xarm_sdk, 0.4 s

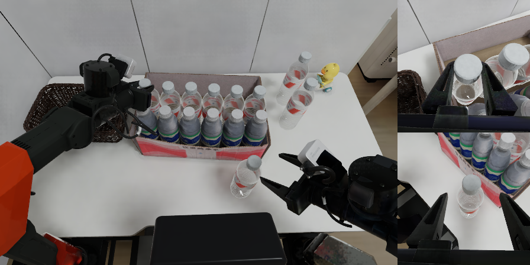R 153 -172 252, 62 60 -50, 70 -72 0, 65. L 414 123 217, 79 -40 -47, -45 -89 0, 32. Camera -16 -10 708, 49 -1 -87, -3 -100 0
right.set_servo_cartesian([152.8, -171.6, 251.7, -179.9, -60.1, 44.0])
right.set_gripper_position(608)
left.set_servo_cartesian([414.3, 122.8, 217.3, 179.5, -61.9, -26.1])
left.set_gripper_position(298)

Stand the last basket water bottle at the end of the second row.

right.set_servo_cartesian([152.9, -171.6, 251.6, -180.0, -60.0, 44.1])
right.set_gripper_position(611)
left.set_servo_cartesian([411.8, 122.9, 219.2, 179.6, -63.4, -26.2])
left.set_gripper_position(0)
